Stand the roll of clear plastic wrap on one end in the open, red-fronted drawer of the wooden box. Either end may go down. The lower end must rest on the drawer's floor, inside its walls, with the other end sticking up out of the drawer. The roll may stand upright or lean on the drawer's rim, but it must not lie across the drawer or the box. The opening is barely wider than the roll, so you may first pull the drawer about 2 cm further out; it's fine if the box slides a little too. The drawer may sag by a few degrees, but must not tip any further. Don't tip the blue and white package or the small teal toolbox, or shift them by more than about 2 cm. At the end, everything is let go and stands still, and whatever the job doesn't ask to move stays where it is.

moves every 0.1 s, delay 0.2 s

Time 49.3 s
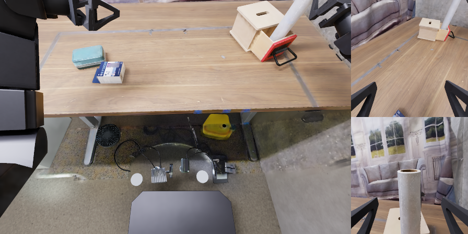C560 R603546379476467591596502526093e632557260 L457551365571537559564500423100e405576274

hold
hold
hold
hold
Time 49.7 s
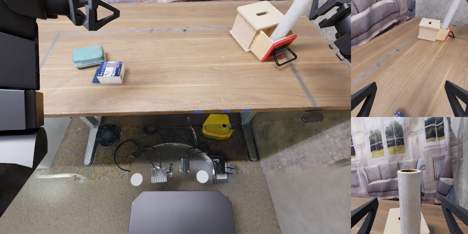C560 R603546379476467591596502526093e632557260 L457551365571537559564500423100e405576274

hold
hold
hold
hold
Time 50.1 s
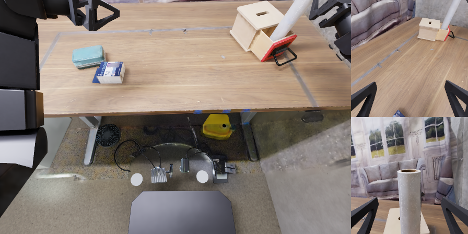C560 R603546379476467591596502526093e632557260 L457551365571537559564500423100e405576274

hold
hold
hold
hold
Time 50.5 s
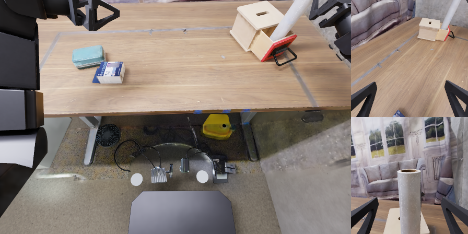C560 R603546379476467591596502526093e632557260 L457551365571537559564500423100e405576274

done
